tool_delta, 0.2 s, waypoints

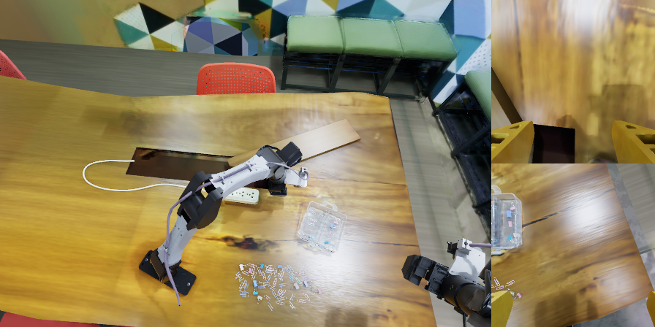R 446 657 86, 20 89 41, 89 1 -45, 94. L 137 880 442, 27 95 15, -9 18 -98, 55. Camera 968, 0 86 52, 100 0 0

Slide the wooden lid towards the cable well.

R500500500500500500501 L471480482501499499503
